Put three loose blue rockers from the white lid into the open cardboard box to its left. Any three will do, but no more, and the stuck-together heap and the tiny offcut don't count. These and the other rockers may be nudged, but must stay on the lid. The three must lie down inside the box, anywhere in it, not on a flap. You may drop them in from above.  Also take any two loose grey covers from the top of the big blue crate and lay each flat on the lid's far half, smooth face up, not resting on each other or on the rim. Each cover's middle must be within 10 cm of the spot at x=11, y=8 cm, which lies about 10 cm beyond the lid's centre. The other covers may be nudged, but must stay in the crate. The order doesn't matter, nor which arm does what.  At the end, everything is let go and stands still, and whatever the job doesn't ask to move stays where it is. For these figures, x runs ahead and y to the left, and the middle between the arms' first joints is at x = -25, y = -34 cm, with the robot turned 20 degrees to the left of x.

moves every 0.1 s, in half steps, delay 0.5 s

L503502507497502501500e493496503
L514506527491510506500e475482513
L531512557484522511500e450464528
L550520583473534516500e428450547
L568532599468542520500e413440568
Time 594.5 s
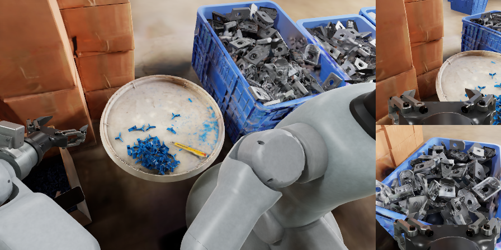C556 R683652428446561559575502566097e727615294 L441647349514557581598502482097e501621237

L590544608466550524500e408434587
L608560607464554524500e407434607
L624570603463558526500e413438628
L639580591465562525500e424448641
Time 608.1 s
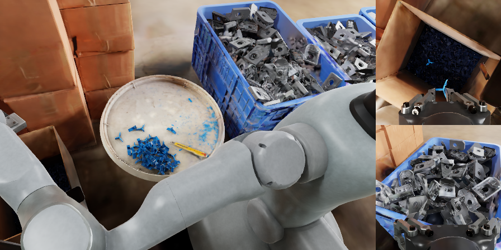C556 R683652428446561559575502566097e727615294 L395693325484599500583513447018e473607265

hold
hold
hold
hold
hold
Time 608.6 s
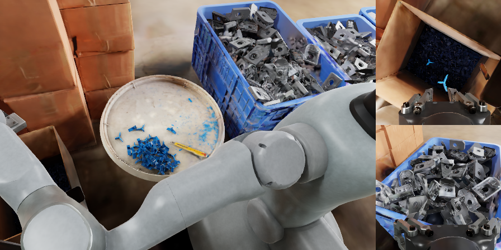C556 R683652428446561559575502566097e727615294 L395693325484599500583514447032e473607265

hold
hold
hold
L512496522501504498500e499498502
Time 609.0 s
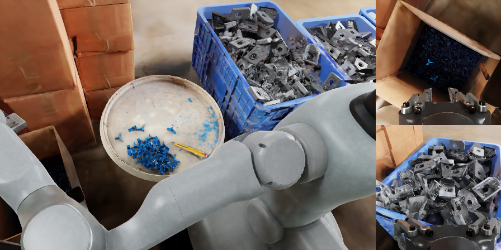C556 R683652428446561559575502566097e727615294 L395693325484599500583514447032e473607265

L554488580506516494500e493490512
L614478654512532489500e487478525
L676474697513546482500e479470537
L729476692510552476500e479468546
L761480656507554474500e480470547
L760486605503552473500e484474542
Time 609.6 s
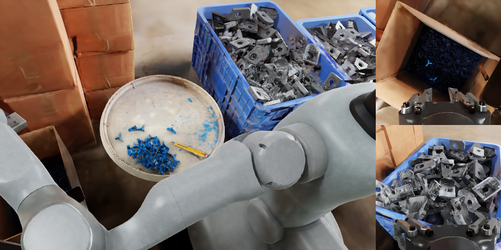C556 R683652428446561559575502566097e727615294 L399692330486599502582513444032e473605267

L720490559499542476500e487482536
L643494528498526485500e490488527
L560498509499512494500e497496512
L516500501
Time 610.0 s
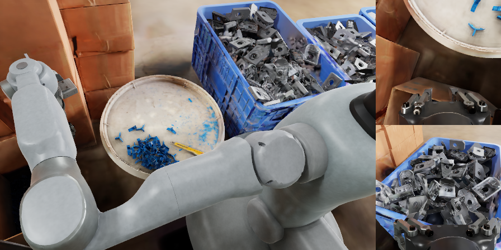C556 R683652428446561559575502566097e727615294 L441687366505599512562507422032e469601273

hold
hold
hold
hold
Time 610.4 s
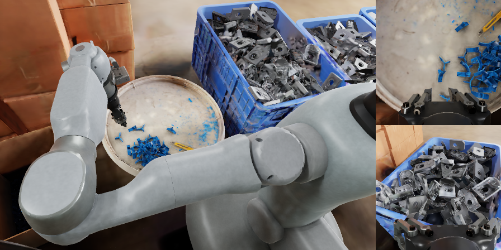C556 R683652428446561559575502566097e727615294 L471685374518598509545500411032e467598279

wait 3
L512514507500494500500
L523528512500488500500
L530534509498490499500
L528534508498490499500
L517530506
L509528501
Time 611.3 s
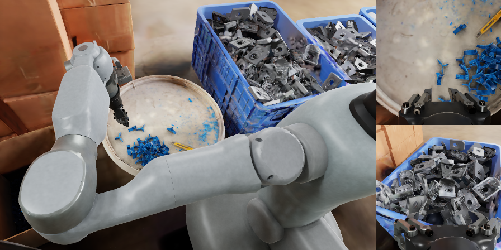C556 R683652428446561559575502566097e727615294 L472686375518598510547500412032e467597279

L502526501
L500526500
L497524501
L497522501
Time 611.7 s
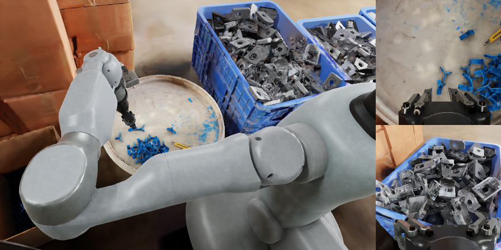C556 R683652428446561559575502566097e727615294 L477693377518598511553500415032e467597281

L497514501500500500469
L498506499500500500469
L497502501500500500479
L497502501500500500491
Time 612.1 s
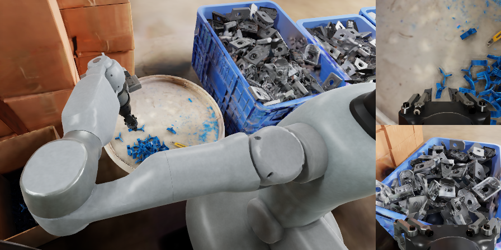C556 R683652428446561559575502566097e727615294 L477697377518598511553500415032e466597283

L497502501500500500491
L497500501500500500491
L499488502
L499476502
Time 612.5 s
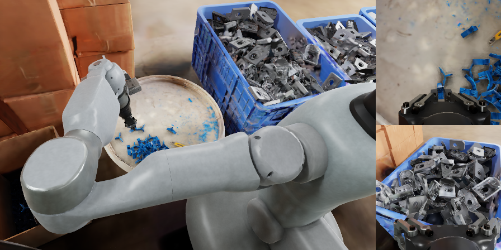C556 R683652428446561559575502566097e727615294 L477699377518598510552499415010e466596283

L498450503
L501434503
L501426506
L501428506
L500456504
